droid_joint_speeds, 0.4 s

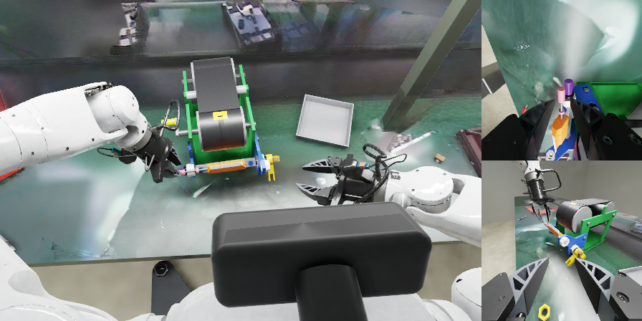R joints -56 -13 12 -109 51 -12 18, 360 -127 170, 42 81 -41, 89 -46 0, 46. L joints -4 -40 35 -87 134 -19 43, 430 186 128, 3 -35 -94, 99 10 -1, 37. Camera 11 48 872, 50 -3 -87, -5 -100 0

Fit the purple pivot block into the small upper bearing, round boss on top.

[0.00, 0.00, 0.00, 0.00, 0.00, 0.00, 0.00, 0.48, -0.14, 0.11, 0.01, -0.09, 0.03, -0.04, 0.12, 0.58]
